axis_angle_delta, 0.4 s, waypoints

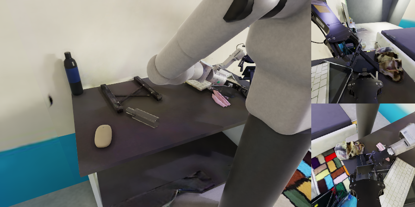R 354 -270 102, -48 38 -79, 54 84 8, 69. L 324 -220 28, -15 -90 -42, -99 17 0, 0. Camera -260 491 472, 77 -33 -55, -39 -92 0

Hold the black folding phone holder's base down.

right position: -0.8 0.6 -1.1; rotation: 0.44 0.89 0.11 2.1; gripper: 7.0
left position: -0.3 -0.1 -1.2; rotation: 0.70 0.68 -0.19 0.4
